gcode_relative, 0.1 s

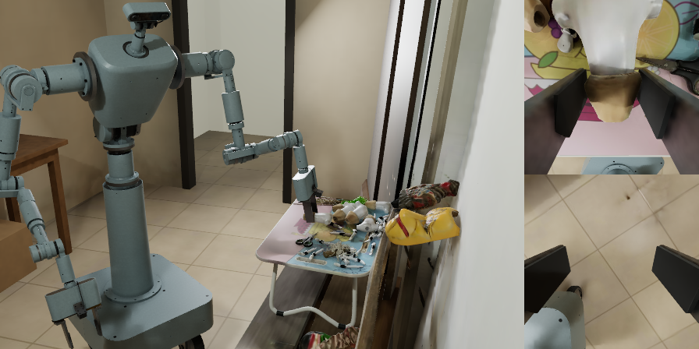R 443 -396 -203, 35 1 -94, -2 -100 -2, 88. L 648 423 53, 18 11 -98, 48 -88 0, 49. Base. Camera 1853 -854 855, -71 61 -34, 65 76 0

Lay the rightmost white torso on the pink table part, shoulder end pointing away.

T2 G91 G1 X-24.8 Y0.5 Z-0.9 A0.0 B0.0 C-3.0 S5.6
